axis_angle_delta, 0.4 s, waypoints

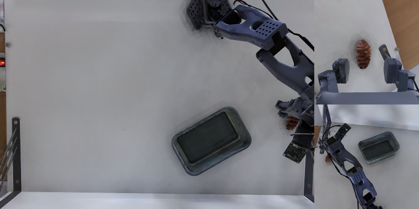R 229 215 55, 27 22 -94, 42 85 32, 63. Camera 156 -128 729, 7 1 -100, -2 100 1

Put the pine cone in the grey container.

position: 0.1 0.1 -3.6; rotation: -0.63 0.75 -0.21 2.5; gripper: 6.2
